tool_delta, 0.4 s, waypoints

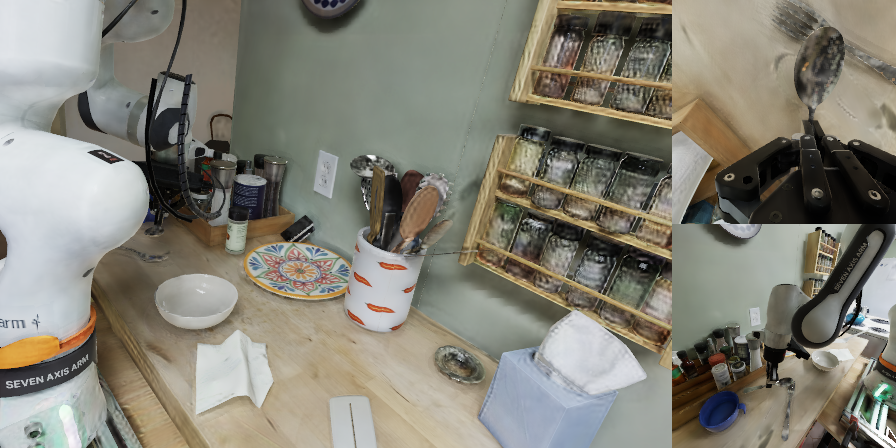R -351 435 937, -15 98 15, -97 -11 -22, 5. Camera 495, 7 37 93, 98 -17 0

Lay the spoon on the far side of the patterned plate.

R566470457510504550495
